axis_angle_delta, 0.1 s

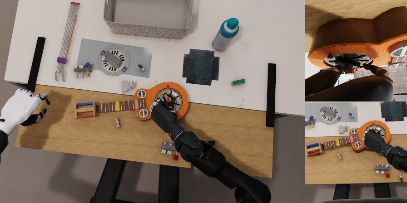R 496 -49 61, 70 -6 -71, 12 99 4, 25, tips -16 95 167, -16 144 177, -33 104 137, -39 104 115, -53 104 115. L 405 331 175, 5 -52 -85, 91 -33 25, 19, tips 42 110 147, 41 159 145, 50 116 106, 63 116 91, 86 113 82. Camera 297 -33 1038, 20 3 -98, 14 -99 0

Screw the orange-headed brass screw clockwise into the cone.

right position: 0.9 -1.3 0.6; rotation: -0.12 -0.09 0.99 15.6; gripper: 3.1; thumb: 0.0 0.0 0.0; index: 0.0 -0.1 0.0
left position: 0.0 0.0 0.0; rotation: -0.90 0.36 0.26 0.1; gripper: 2.2; thumb: 0.0 0.0 0.0; index: 0.0 0.0 0.0; little: 0.0 0.0 0.0
